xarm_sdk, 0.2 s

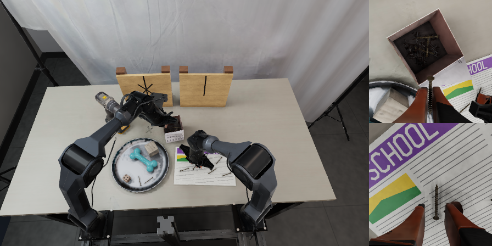R 224 -105 35, 0 0 -100, -63 -78 0, 21. L 350 23 168, 16 -27 -95, -36 -91 20, 5. Camera -130 -45 942, 53 -2 -85, -4 -100 0
right.set_servo_cartesian([223.5, -105.3, 35.4, -179.9, 0.1, -38.7])
right.set_gripper_position(183)
left.set_servo_cartesian([349.7, 23.2, 167.7, 168.2, -14.3, -18.4])
left.set_gripper_position(40)

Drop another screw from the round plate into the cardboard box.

right.set_servo_cartesian([221.7, -107.1, 33.4, -180.6, 0.3, -38.6])
right.set_gripper_position(185)
left.set_servo_cartesian([391.2, -2.4, 139.3, 162.8, -20.1, -33.9])
left.set_gripper_position(0)
